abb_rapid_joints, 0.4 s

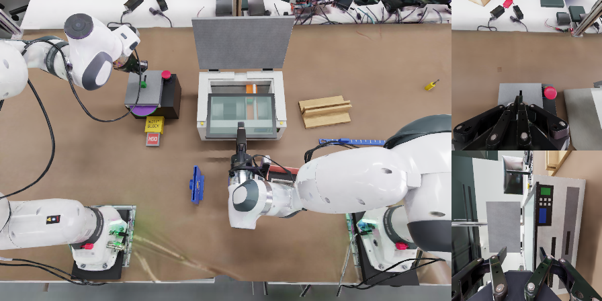R joints 78 32 4 -120 -96 98 -118, 331 -2 163, 99 -1 -14, -14 -1 -99, 76. L joints 6 4 -19 -137 13 161 -25, 569 387 194, 36 -2 -93, -2 -100 1, 1. Camera -14 35 938, 32 2 -95, 0 -100 -2
T_ROB_R: MoveAbsJ [78.2,32.0,4.1,-119.7,-95.9,97.8,-118.4], vmax, fine, tool0;
T_ROB_R: g_MoveTo 75.5;
T_ROB_L: MoveAbsJ [6.0,3.7,-19.1,-136.8,12.7,160.9,-24.5], vmax, fine, tool0;
T_ROB_L: g_MoveTo 0.6;

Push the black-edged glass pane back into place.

T_ROB_R: MoveAbsJ [78.7,31.6,4.6,-120.1,-94.9,97.2,-118.7], vmax, fine, tool0;
T_ROB_R: g_MoveTo 76.2;
T_ROB_L: g_MoveTo 0.1;
